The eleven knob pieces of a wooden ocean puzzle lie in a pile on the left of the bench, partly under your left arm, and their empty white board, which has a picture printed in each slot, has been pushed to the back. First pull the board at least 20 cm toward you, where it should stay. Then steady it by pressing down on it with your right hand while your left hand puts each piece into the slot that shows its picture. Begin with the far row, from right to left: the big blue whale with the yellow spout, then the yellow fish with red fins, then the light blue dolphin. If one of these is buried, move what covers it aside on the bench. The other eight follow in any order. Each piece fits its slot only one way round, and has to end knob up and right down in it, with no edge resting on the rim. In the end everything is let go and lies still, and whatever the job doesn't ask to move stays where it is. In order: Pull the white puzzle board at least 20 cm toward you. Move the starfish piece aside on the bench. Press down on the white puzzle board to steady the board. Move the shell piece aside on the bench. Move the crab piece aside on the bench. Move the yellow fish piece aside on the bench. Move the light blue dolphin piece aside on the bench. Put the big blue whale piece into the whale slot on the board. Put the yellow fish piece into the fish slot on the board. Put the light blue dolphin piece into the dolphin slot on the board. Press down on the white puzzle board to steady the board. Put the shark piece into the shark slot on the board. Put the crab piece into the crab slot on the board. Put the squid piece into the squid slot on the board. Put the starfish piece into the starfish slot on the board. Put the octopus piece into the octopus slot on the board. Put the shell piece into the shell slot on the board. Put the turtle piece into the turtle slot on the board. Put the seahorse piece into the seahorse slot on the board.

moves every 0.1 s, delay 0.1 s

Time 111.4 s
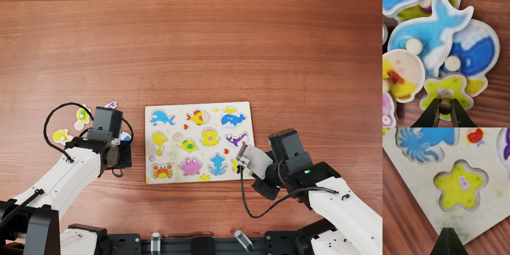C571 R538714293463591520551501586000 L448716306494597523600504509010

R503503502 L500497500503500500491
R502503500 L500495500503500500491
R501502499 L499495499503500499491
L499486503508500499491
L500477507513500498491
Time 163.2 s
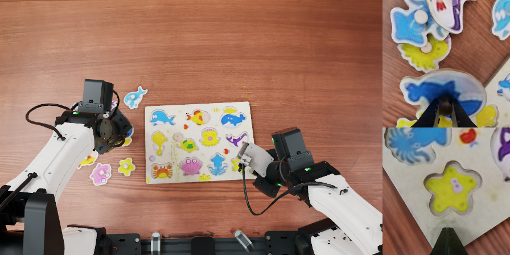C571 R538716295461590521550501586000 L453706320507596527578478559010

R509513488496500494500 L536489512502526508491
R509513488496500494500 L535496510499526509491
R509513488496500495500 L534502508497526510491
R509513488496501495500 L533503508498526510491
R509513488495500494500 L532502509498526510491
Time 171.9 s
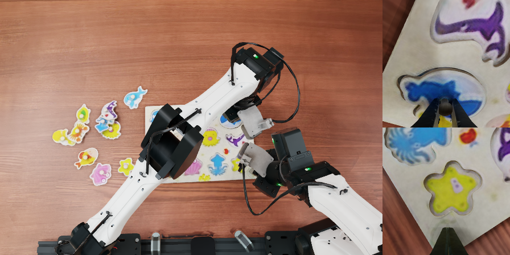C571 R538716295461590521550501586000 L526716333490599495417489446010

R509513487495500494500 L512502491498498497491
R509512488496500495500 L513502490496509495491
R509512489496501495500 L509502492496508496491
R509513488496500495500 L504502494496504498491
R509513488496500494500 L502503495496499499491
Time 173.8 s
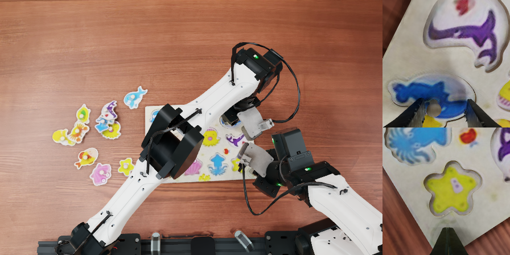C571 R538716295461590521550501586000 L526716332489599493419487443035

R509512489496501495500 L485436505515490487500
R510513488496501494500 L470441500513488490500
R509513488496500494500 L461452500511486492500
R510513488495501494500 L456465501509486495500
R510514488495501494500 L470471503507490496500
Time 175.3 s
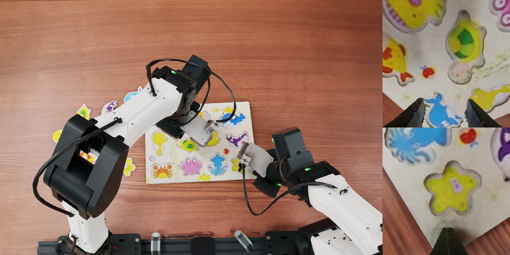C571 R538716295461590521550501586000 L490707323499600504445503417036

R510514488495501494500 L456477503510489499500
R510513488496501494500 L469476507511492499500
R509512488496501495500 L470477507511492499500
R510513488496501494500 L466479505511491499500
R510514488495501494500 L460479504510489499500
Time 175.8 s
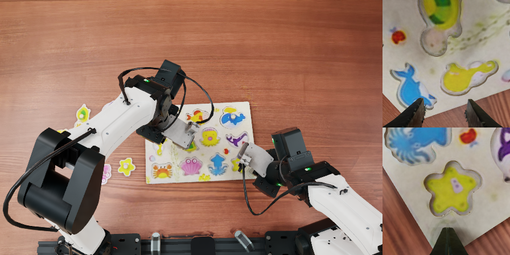C571 R538716295461590521550501586000 L477707320500600506455505411036

R510514488495501494500 L458479504511488500500
R510514488495501494500 L458480503511488500500
R509513488496501494500 L464481503510489500500
R509512488496501495500 L463481504511489501500
R510513489496501494500 L461482504511488501500
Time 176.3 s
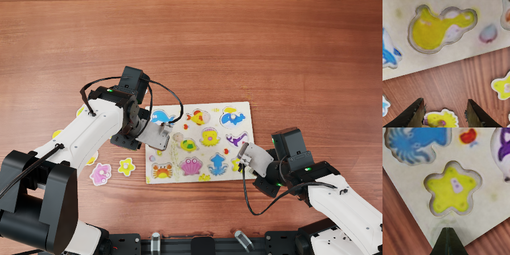C571 R538716295461590521550501586000 L461707317499600508472508404036

R510514488495501494500 L467482504510490501500
R510513488495501494500 L466482504510489501500
R510513489496501495500 L462483503510488501500
R509512489496501495500 L458484501509485501500
R509513488496500494500 L459484501509485501500
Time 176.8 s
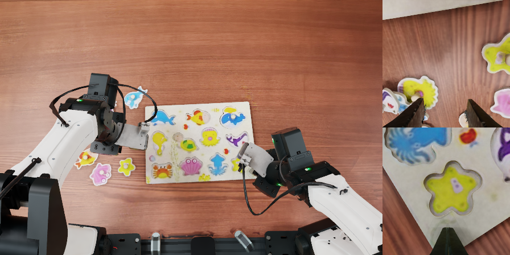C571 R538716295461590521550501586000 L447707314498599511490510401036

R509513488496500494500 L463484501509485501500
R509513488496501494500 L464484501509485500500
R510513488496501495500 L468485501509485500500
R510513488495501494500 L471487502508485499500
R510514488495501494500 L481486504508489500500
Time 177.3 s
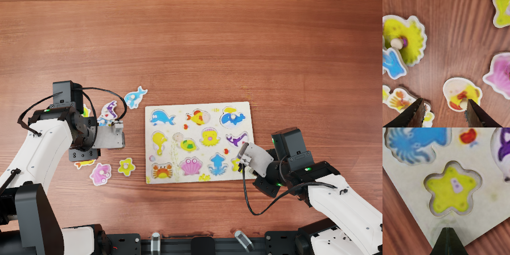C571 R538716295461590521550501586000 L433708311497599512513512402036

R509513488495501494500 L484489504506491500500
R509513488496501494500 L486491503505491500500
R509512489496501495500 L486492503505492500500
R510513488496501494500 L490495503503495500500
R510513488496501494500 L492497503502497501500
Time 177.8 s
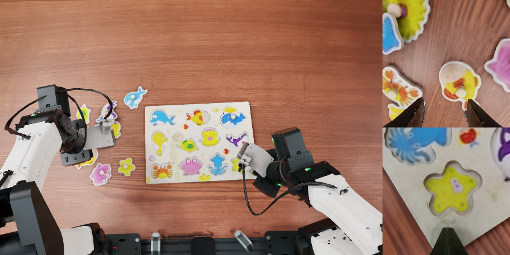C571 R538716295461590521550501586000 L428709309497599511526511404036

R510513488495501494500 L493497503501499501500
R510514488495501494500 L493495504
R510513488495501494500 L494495505502500501500
R510513488496501494500 L495496505502500501500
R510513489496501494500 L495496505502500501500
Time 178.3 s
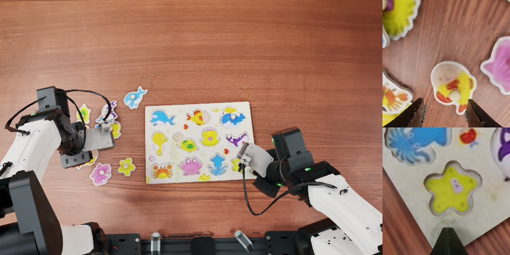C571 R538716295461590521550501586000 L428712307499600506528506404036

R510513488495501494500 L495493506503500502500
R510513488496501494500 L495490507504500502500
R509513488496501495500 L494489508505500502500
R510513488495501494500 L494489508505500502500
R510514488495501494500 L494489508505500502500
R509513488496501494500 L495489508505500502500
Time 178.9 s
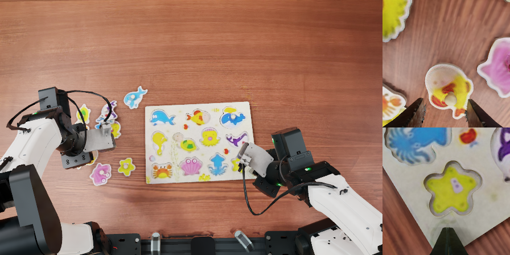C571 R538716295461590521550501586000 L428713307500600504528504404036

R509513488496501494500 L495489508505501502500
R510513488496501494500 L496489508505501502500
R510514488495501494500 L496491507504501502500
R510514488495501494500 L497493506503501502500
R510513488495501494500 L498496505
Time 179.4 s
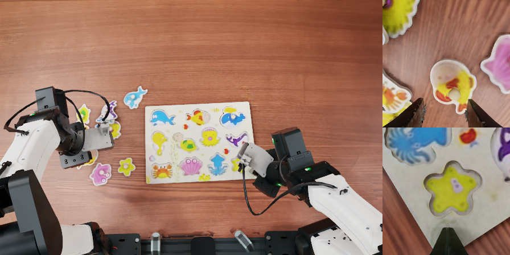C571 R538716295461590521550501586000 L427711307499600507528507404036

R510512489496501495500 L498496504
R510512489496501495500 L498498503
R509513488496500494500 L498499502
R509513488495500494500
R509513488495501494500
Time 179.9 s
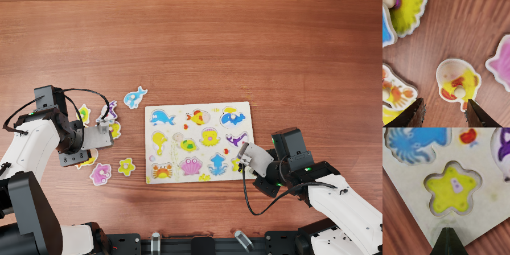C571 R538716295461590521550501586000 L427711309498600508527508404036

R509512488496501495500
R509512489496501495500
R510513488496501494500
R509513488495500494500
R509513488495501494500 L499502500499500499500
R510513488496501494500 L497504499498500499500
R510512489496501495500 L498509497496500499500
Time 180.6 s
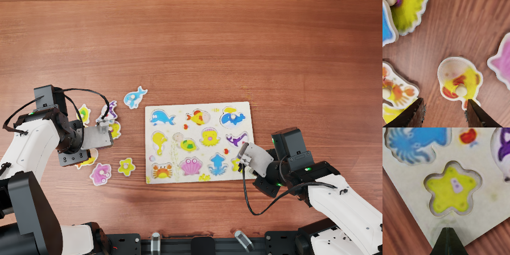C571 R538716295461590521550501586000 L426710309497600509527509404036

R510513489496501494500 L500513494494500498500
R509513488495500494500 L501516492493500498500
R509513488496500494500 L501513493494500498500
R509512489496501495500 L501512493494500498500
R509512488496501495500 L501512493494499498500
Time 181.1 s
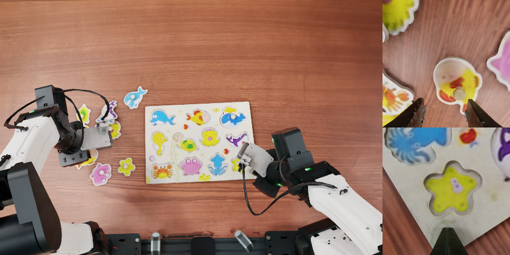C571 R538716295461590521550501586000 L426713308498600505527505404036

R509513488496501494500 L502513492493499498500
R509514488495501494500 L502513492494499498500
R510514488495501494500 L501510493495499498500
R510513488496501494500 L501508494496499498500
R510512489496501495500 L501507494496499499500
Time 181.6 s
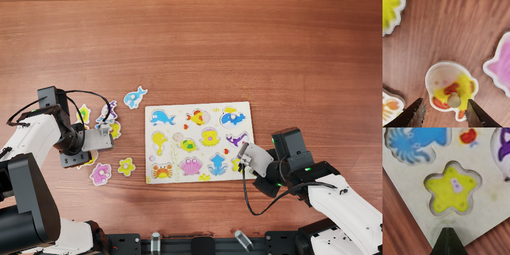C571 R538716295461590521550501586000 L426715307499600501527501404036

R510513488496501494500 L501506495496499499500
R509514488495501494500 L501506495497499499500
R509514487495501494500 L502506495497500499500
R510513488496501494500 L502505495497500499500
R510513489496501494500 L501504496
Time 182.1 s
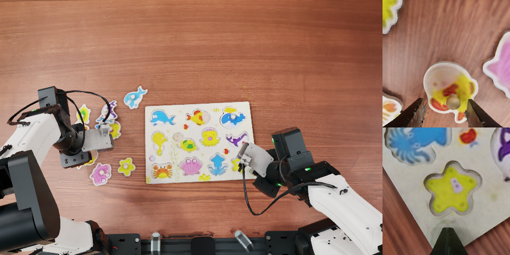C571 R538716295461590521550501586000 L426716307500600499527499404036

R510513488495501494500 L501502497
R510513488495501494500 L501501498
R510513489496501494500
R510513489496501495500
R510513488496501494500 L501500499500500500464
R509513488496500494500 L501500499500500500464
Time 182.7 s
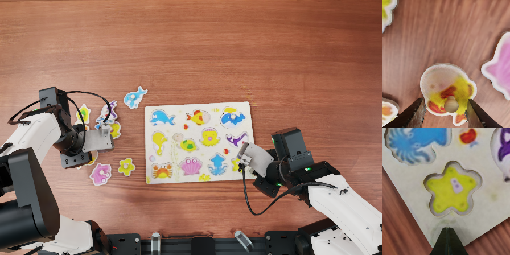C571 R538716295461590521550501586000 L426717306500600498527498404024

R509513488495501494500 L501501499500500499489
R510513488495501494500 L501501498500500499491
R510513489496501494500 L501501498500500499491
R510512489496501495500 L501501498500500499491
R510513488496501494500 L500495501502500500491
R509513488496500494500 L499489504505500501491
R509513488495500494500 L498477510511500503491
R510513488495501494500 L496466514516500504491
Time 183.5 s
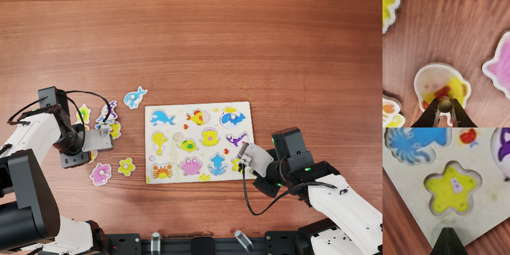C571 R538716295461590521550501586000 L426715307499600501527501404010

R510513489496501495500 L510467516514502503491
R509512489496501495500 L524474516511505501491
R509513488496500494500 L531481516508506500491
R509513488496500494500 L536485517506505499491
R509513488496501494500 L539487518504505498491
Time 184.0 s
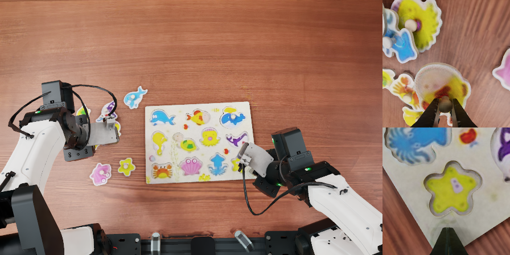C571 R538716295461590521550501586000 L432706313497599515520516403010

R509513488496501495500 L542488520503505497491
R510513488496501494500 L529490518503502498491
R510514488495501494500 L530493516501502498491
R510514488495501494500 L535494517500504498491
R510513488495501494500 L540493519500505498491
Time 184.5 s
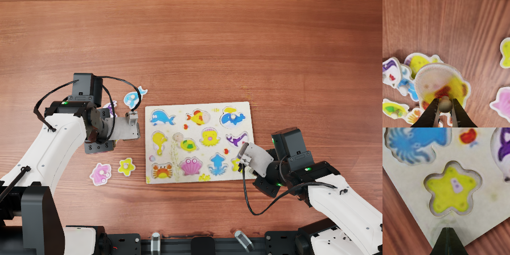C571 R538716295461590521550501586000 L446705317500599516512516402010

R510512488496501494500 L542493519500505498491
R510512489496501495500 L543493519500506498491
R510513488496501494500 L538494517501505498491
R509514487495500494500 L539494517501505498491
R509514487495500494500 L542494517500506498491
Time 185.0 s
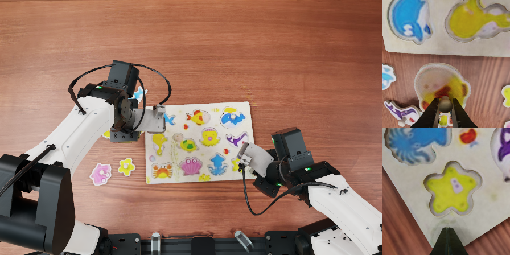C571 R538716295461590521550501586000 L461704322502599513501513401010

R510514488495501494500 L536494516500506498491
R510513488496501495500 L537494516500506499491
R510512488496501495500 L540494516500508499491
R509513488496500494500 L535494514501506499491
R509514487495500494500 L534495513501507499491
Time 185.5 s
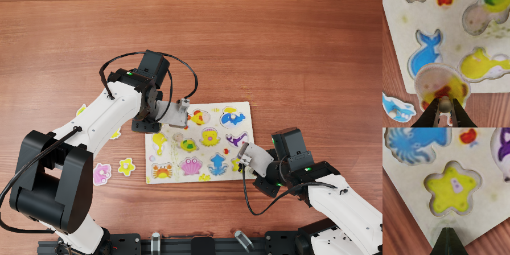C571 R538716295461590521550501586000 L475704327504599511491511401010

R509514487495501494500 L536495514500508499491
R510513488496501494500 L542495517500510499491
R510513488496501494500 L543496516501511499491
R510514488495501494500 L541496514501512499491
R510514488495501494500 L539495513501513500491
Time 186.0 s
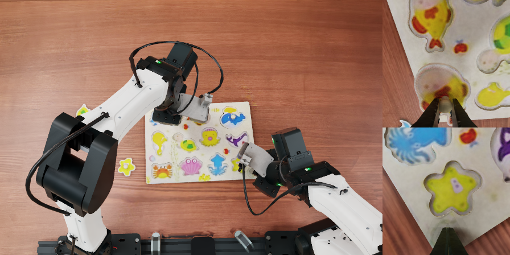C571 R538716295461590521550501586000 L488704332504600509480510403010

R510513488495501494500 L536497512500514500491
R510513489496501494500 L534500512500514500491
R510512489496501495500 L529506509499514501491
R510512489496501495500 L525510507498514502491
R509513488496500494500 L519513503498514502491
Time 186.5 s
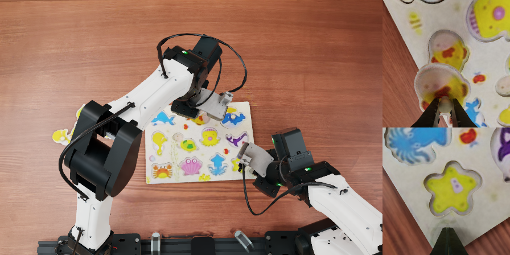C571 R538716295461590521550501586000 L499705336503600506465507407010

R509513487495500494500 L514513502498513502491
R509513488495501494500 L511509501499511501491
R509513488496501494500 L509506502499508500491
R510513489496501495500 L508505501499505500491
R510513489496501494500 L508506501499504500491
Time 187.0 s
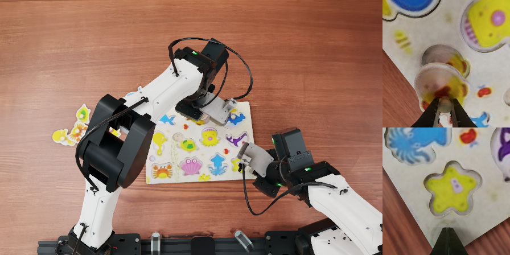C571 R538716295461590521550501586000 L501710336500600502455502411010

R509513488495501494500 L508505500499503500491
R509513488496500494500 L508505500
R510513489496501494500 L508506500499502500491
R510513489496501494500 L508505500
R510513488496501494500 L508504500
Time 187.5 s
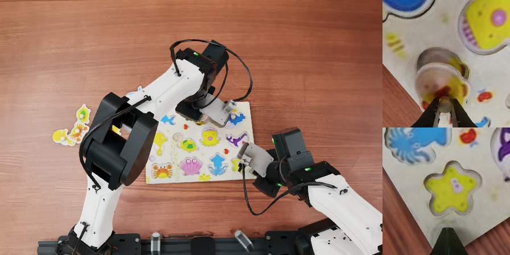C571 R538716295461590521550501586000 L501713335499600500454500411010

R510513488496501494500 L508501501
R510513488496501494500 L509500501
R510514488495501494500 L509500501
R510514488495501494500 L508500501
R510513488495501494500 L507499501
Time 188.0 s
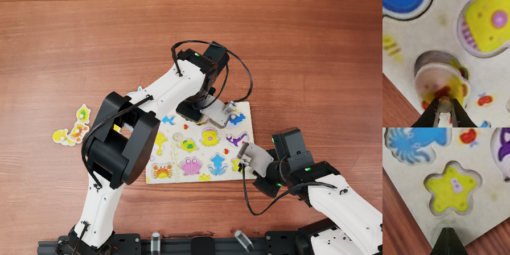C571 R538716295461590521550501586000 L501714335499600500453499412010

R510513489496501495500 L505499501
R510512489496501495500 L503499501
R509513488496500494500
R509513488496500494500
R509513488496501494500
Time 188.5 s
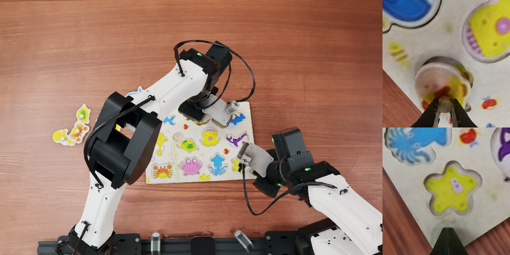C571 R538716295461590521550501586000 L503714335499600500452500412010

R510513488496501494500 L500503499498500500491
R510513488495501494500 L499506498496499501491
R510514488495501494500 L499508497496499501491
R510513488496501494500 L498508498497499501491
R510513489496501494500 L498505499
R510513488496501494500 L498504499
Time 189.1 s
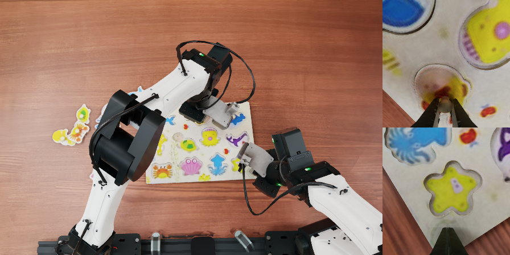C571 R538716295461590521550501586000 L503716334498600496452496412010

R510513488495501494500 L498503499
R510513488495501494500 L498502499
R510513488495501494500 L497502498
R510513489496501494500 L497502499
R509513489496501495500 L497502499
R510513488496501494500 L497502499
R509513488496500494500 L497502498
R510513488496501494500 L497502498
R510513488495501494500 L497502498
R510513488495501494500 L498502497
R510513488495501494500 L498502497
R510513489496501495500 L498502497
R509513489496501495500 L498502497
R509513488496500494500 L498502497
R509513488496500494500 L500496500500500500527
R509513488496501494500 L502490503502500499527
R510513488496501494500 L506469508508500495518
R510513488495501494500 L508449512512500492500
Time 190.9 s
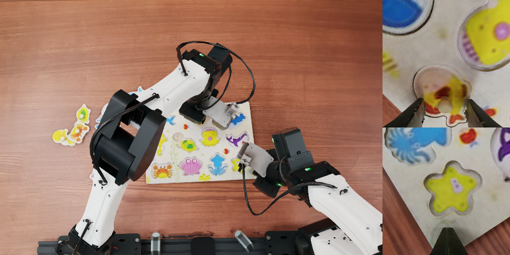C571 R538716295461590521550501586000 L503716334498600496452496412036

R510514488495501494500 L493447516513492492500
R510513488496501494500 L479452520512484493500
R510513489496501494500 L477470516507484496500
R510513488496501494500 L469483517504482498500
R510513488495501494500 L466487516504481498500
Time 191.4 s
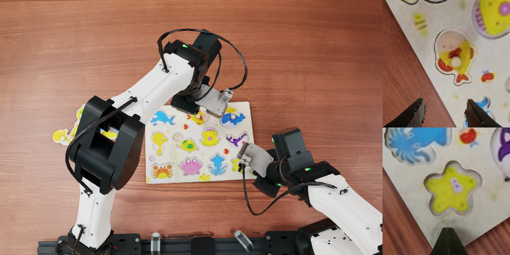C571 R538716295461590521550501586000 L498705338504600505463506407036

R510513488495501494500 L467485515504482498500
R510513488495501494500 L464481518505480498493
R510513489496501495500 L464480519506478498493
R510513489496501495500 L471481516506481498500
R509513488496500494500 L468482516506479498500
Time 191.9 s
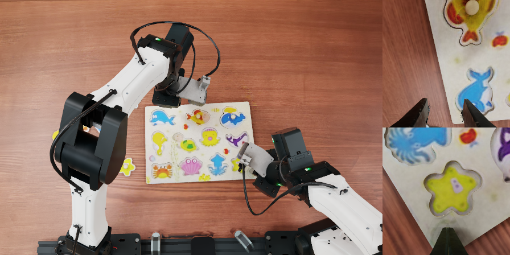C571 R538716295461590521550501586000 L484706343503600504486504401029

R509513488496500494500 L465483517506477498500
R509513488496500494500 L460482518505473498500
R510513488496501494500 L459482519505472498500
R510513488496501494500 L463482517506471498500
R510513488495501494500 L467483516506471498500
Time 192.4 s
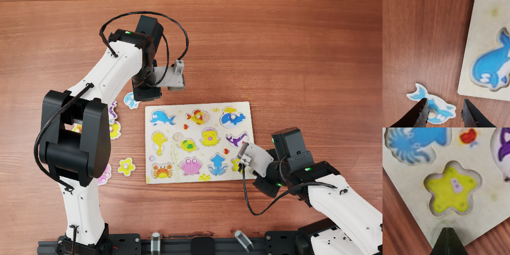C571 R538716295461590521550501586000 L470706347502600505517505402029

R510514488495501494500 L470486515505471498500
R510513488495501494500 L472488514504471498500
R510513488496501494500 L480488512504479499500
R509513489496501494500 L485493511503479499500
R510513488496501494500 L489498510502479499500
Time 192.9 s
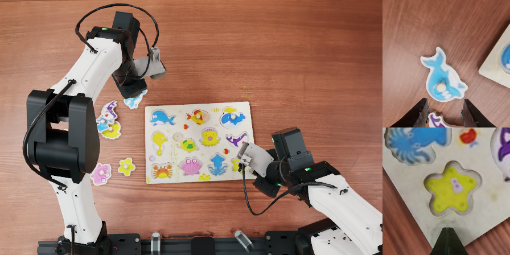C571 R538716295461590521550501586000 L459706350502600506547504412029

R510513488496501494500 L490500509502481499500
R510513488495501494500 L491503508501482500500
R510514488495501494500 L493505507500484500500
R510513488495501494500 L495507505500484500500
R510513489496501494500 L495505506500486500500
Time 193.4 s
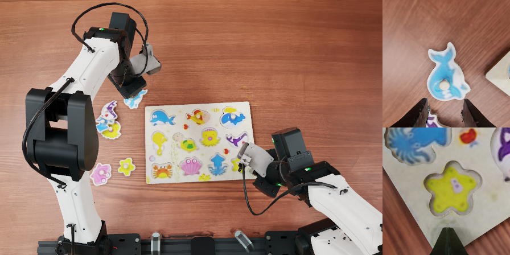C571 R538716295461590521550501586000 L458708350502600505564503423029

R510513489496501494500 L495504505500490501500
R510513488496501494500 L494506504499494501500
R510513488496501494500 L495505504500496501500
R510513488496501494500 L495502505501497501500
R510514488495501494500 L495499505501497501500
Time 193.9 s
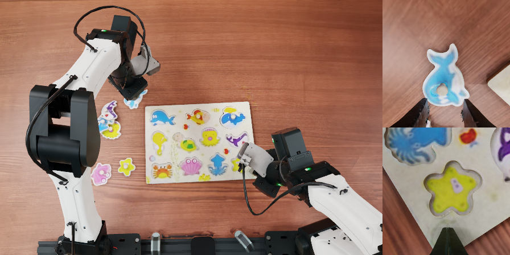C571 R538716295461590521550501586000 L457711350501600503570501428029

R510514488495501494500 L495499505
R510513488495501494500 L495499505
R510513488496501494500 L495499506
R510512489496501495500 L495499506
R510513488496501494500 L496498506
R509513488495500494500 L497496506
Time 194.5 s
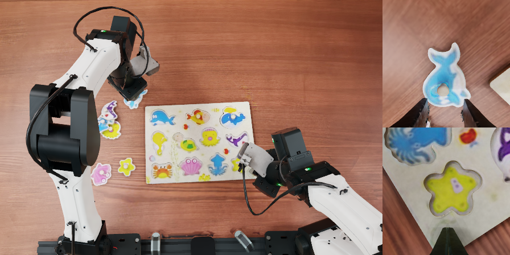C571 R538716295461590521550501586000 L457711350501600502571500429029

R509514487495501494500 L498495506
R510513488496501494500 L499496504
R510512489496501495500 L498497503
R510513488495501494500 L499498502
R509514487495500494500
